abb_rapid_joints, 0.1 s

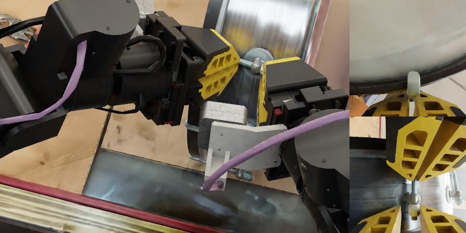R joints 45 53 57 -27 19 -71, 260 -127 332, 85 39 -36, 40 -3 91, 19. L joints -51 89 86 -23 11 -113, 272 -81 336, 40 -81 -44, 60 -13 79, 5. Camera -60 -81 1035, 36 6 -93, 11 -99 -2
T_ROB_R: MoveAbsJ [44.9,52.8,57.4,-26.9,18.6,-71.5], vmax, fine, tool0;
T_ROB_R: g_MoveTo 18.6;
T_ROB_L: MoveAbsJ [-50.9,88.7,85.8,-23.2,11.2,-113.4], vmax, fine, tool0;
T_ROB_L: g_MoveTo 4.7;

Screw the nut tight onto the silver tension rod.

T_ROB_R: MoveAbsJ [44.9,52.8,57.9,-26.7,18.4,-71.5], vmax, fine, tool0;
T_ROB_R: g_MoveTo 17.1;
T_ROB_L: g_MoveTo 0.0;
